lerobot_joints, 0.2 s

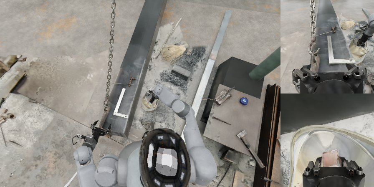R joints 9 92 -105 25 80 -29 -34, 598 -21 92, 9 21 -97, 89 -46 -2, 45. L joints 109 -80 -76 -136 -13 35 46, 303 337 404, 79 -21 -58, -27 -96 -1, 97. Camera 19 57 1546, 41 2 -91, 1 -100 -2
{"right_j1.pos": 8.6, "right_j2.pos": 91.5, "right_j3.pos": -105.0, "right_j4.pos": 25.3, "right_j5.pos": 79.5, "right_j6.pos": -28.9, "right_j7.pos": -33.8, "right_grip.pos": 47, "left_j1.pos": 109.2, "left_j2.pos": -80.1, "left_j3.pos": -75.7, "left_j4.pos": -136.2, "left_j5.pos": -13.4, "left_j6.pos": 34.9, "left_j7.pos": 45.8, "left_grip.pos": 100}

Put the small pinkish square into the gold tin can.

{"right_j1.pos": 8.4, "right_j2.pos": 91.3, "right_j3.pos": -103.7, "right_j4.pos": 25.9, "right_j5.pos": 79.0, "right_j6.pos": -29.5, "right_j7.pos": -32.9, "right_grip.pos": 60, "left_j1.pos": 109.2, "left_j2.pos": -80.1, "left_j3.pos": -75.7, "left_j4.pos": -136.2, "left_j5.pos": -13.4, "left_j6.pos": 34.9, "left_j7.pos": 45.8, "left_grip.pos": 100}
